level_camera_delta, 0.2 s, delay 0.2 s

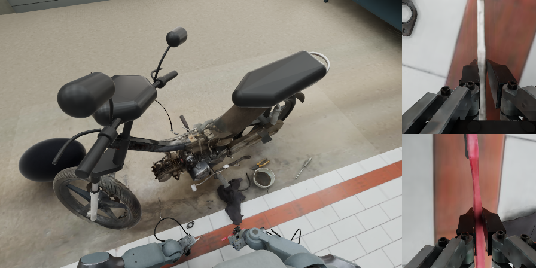R 200 1377 172, -22 95 21, -41 -28 87, 9. L -67 1387 108, 25 95 16, 58 -2 -82, 11. Camera 1493, 0 83 55, 100 0 0

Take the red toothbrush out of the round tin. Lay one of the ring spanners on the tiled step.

R460501454499495504491 L509503489504523497489
